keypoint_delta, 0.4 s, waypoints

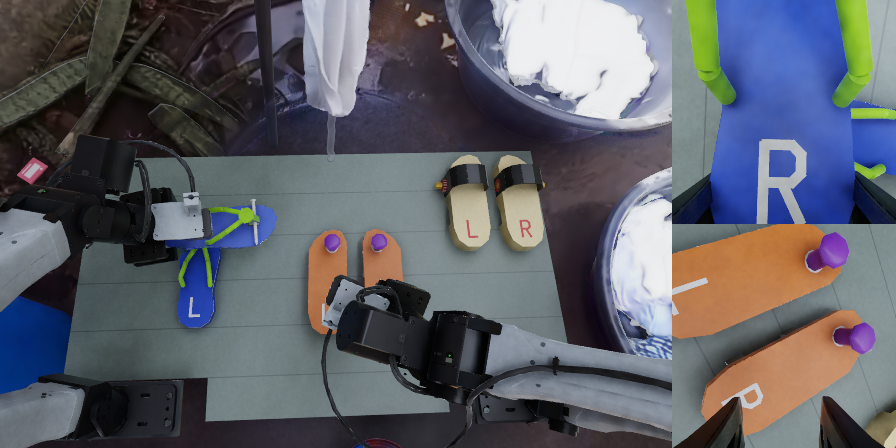R 79 664 95, -20 87 46, 35 -37 86, 39. L -244 678 209, 26 94 21, 15 18 -97, 64. Camera 883, 2 95 31, 100 -2 0

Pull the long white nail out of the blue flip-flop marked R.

R510484511492495498437494478 L570463514460499522516511438
